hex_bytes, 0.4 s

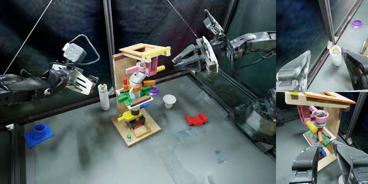R 127 340 512, -96 30 0, 0 0 100, 22. L -176 422 552, 34 44 83, 87 19 -46, 61. Camera 633, 1 67 74, 100 -1 0

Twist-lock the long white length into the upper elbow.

80C8007F6800800800ABA5E19119655A47E17331BE
